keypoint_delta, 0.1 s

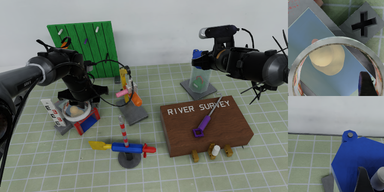R 190 424 527, -6 58 82, 100 -2 9, 38. L -201 510 424, -2 97 22, 99 -1 10, 37. Camera 588, -4 75 66, 100 5 0

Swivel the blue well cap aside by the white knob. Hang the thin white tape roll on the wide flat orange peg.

R500500500496500500505500500 L497504499494500500503500500
